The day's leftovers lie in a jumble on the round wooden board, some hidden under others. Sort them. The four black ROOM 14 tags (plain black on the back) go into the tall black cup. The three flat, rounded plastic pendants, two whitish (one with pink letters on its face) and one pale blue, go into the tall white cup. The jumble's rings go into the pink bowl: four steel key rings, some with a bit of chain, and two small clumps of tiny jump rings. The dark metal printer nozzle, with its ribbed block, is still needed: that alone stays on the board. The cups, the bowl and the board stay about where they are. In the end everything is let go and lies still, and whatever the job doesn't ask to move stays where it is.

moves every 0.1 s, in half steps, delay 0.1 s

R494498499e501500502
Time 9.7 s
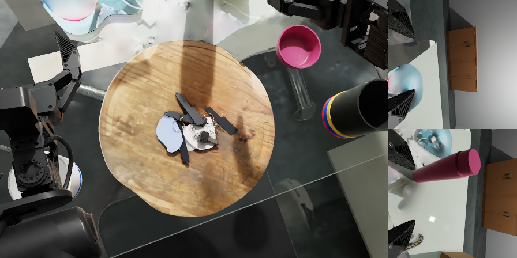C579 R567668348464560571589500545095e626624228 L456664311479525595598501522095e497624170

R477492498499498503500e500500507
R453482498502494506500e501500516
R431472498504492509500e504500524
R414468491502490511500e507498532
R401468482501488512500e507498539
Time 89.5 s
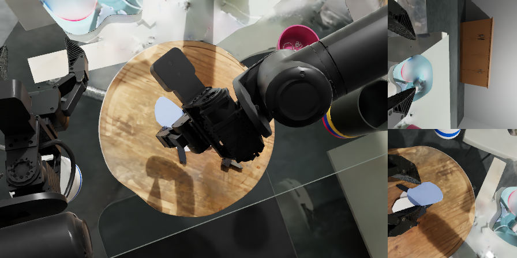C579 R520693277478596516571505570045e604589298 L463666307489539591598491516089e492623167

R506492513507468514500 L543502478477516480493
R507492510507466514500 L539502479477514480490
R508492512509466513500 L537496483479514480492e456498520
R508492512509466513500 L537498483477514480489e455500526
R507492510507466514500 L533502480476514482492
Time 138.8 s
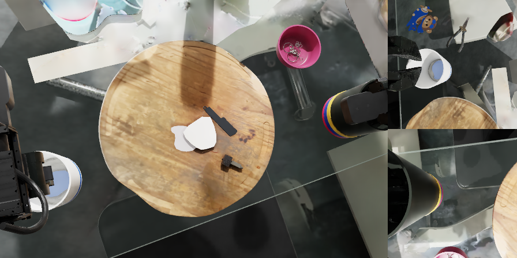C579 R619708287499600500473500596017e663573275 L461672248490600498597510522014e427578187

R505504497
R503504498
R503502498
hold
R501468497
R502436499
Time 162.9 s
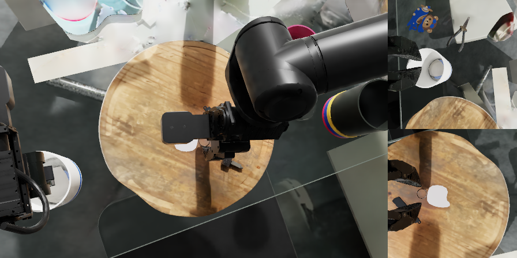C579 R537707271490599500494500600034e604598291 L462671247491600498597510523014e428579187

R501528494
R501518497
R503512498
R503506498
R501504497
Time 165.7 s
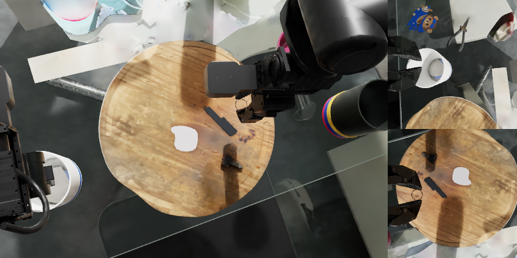C579 R554694288490599499494501600023e621584298 L462671247491600498597510523014e428579187

R557502553502506499490
R542500537
R539500536500504500490
R545500542
R559502555502506499490
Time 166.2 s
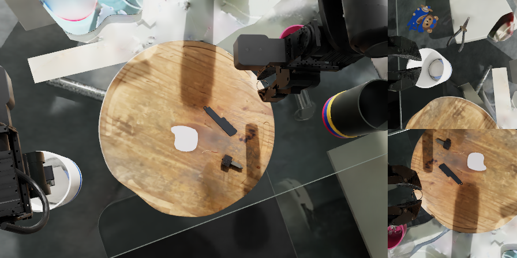C579 R563694297490599499497501600023e630579298 L462671247491600498597510523014e428579187

R543502539
R543502539
R547502545501504502490
R560502556502506499490
R543502539
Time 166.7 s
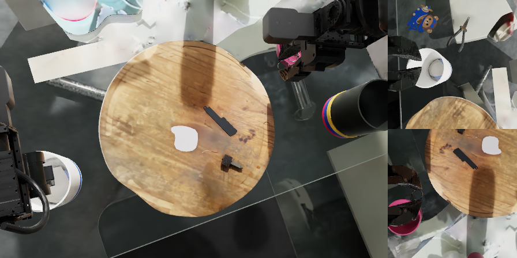C579 R576695309490599500500500600023e638574296 L462671247491600498597510523014e428579187

R540506538502504499490
R546512544501504502490
R561516551500506500490
R541510532
R526530524
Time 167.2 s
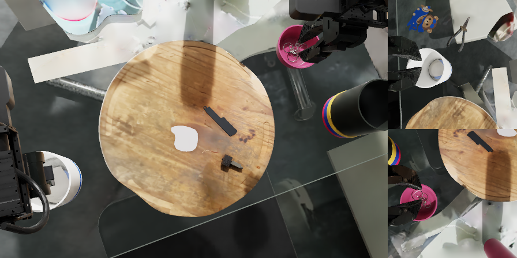C579 R588697319490599500503500600023e643572294 L462671247491600498597510523014e428579187

R518554519
R523554509
R516554502
R508558502
R507540496499502498514
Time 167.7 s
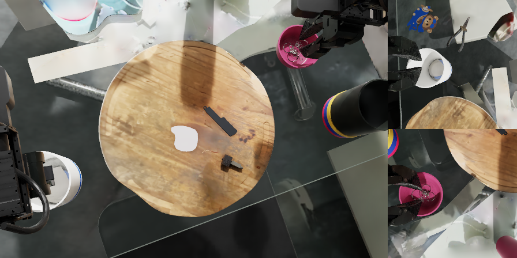C579 R591708324489599501504499600023e640576294 L462671247491600498597510523014e428579187

R504516492499500498507
R499502498500500500505
hold
hold
hold
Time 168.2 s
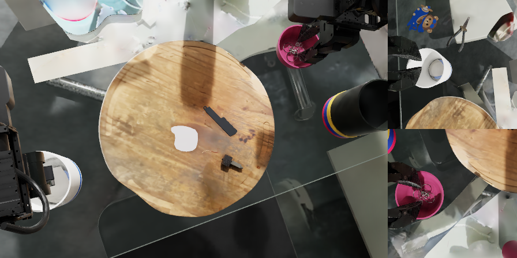C579 R592711323490599501504500600029e639578294 L462671247491600498597510523014e428579187

R500480500
R500460500
R489438495502502499500
R479426487501504497500
R471434486501504497500
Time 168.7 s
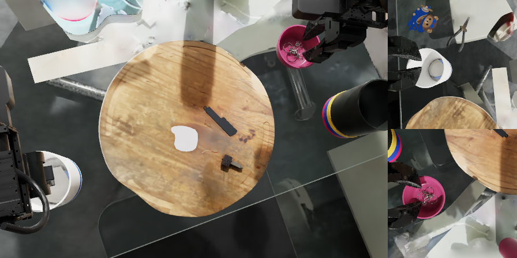C579 R592703321492600500505500600029e641575294 L462671247491600498597510523014e428579187

R473448489
R484474491
R494490499
hold
hold
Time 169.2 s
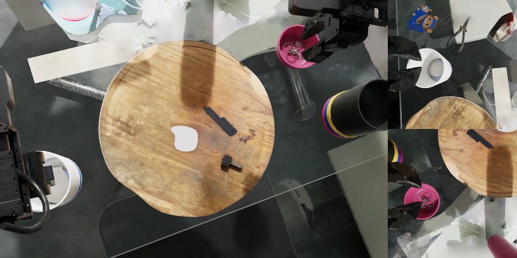C579 R587695319492600501507500600029e642571295 L462671247491600498597510523014e428579187

hold
R480502485499502498500
R459504468
R439506452499500498509
R439508449499500498509
R435510447497500499507
R455508463
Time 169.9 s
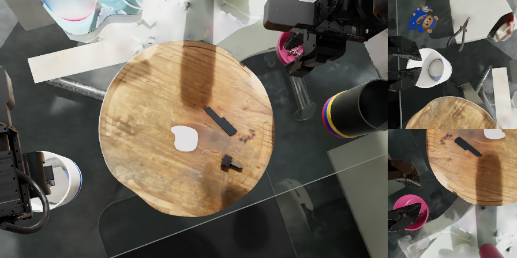C579 R578696312495600501509499600035e636575297 L462671247491600498597510523014e428579187

R457506464500500500507
R451508460501502497507
R438510448497500499505
R457508464
R459506465499500498507
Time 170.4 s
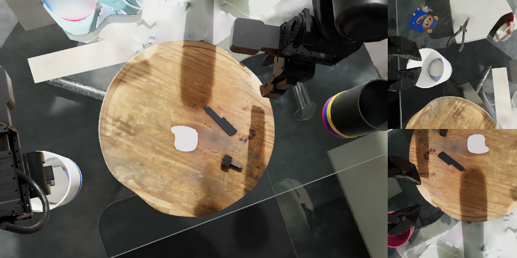C579 R565697301496600501510500599043e626582298 L462671247491600498597510523014e428579187

R451508460501502497507
R435508447497502499506
R460508462
R457508464500500500507
R450508459501502497506
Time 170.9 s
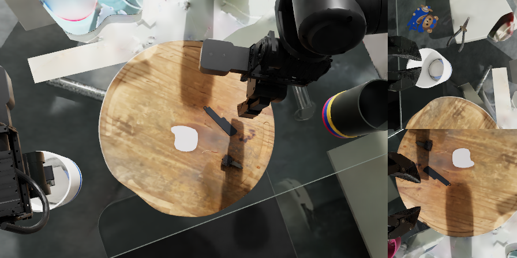C579 R554699293497600501512499599051e616589297 L462671247491600498597510523014e428579187

R439508445497500499505
R457506464
R458506463497500499507
R450508459499502498507
R443508452499502498505
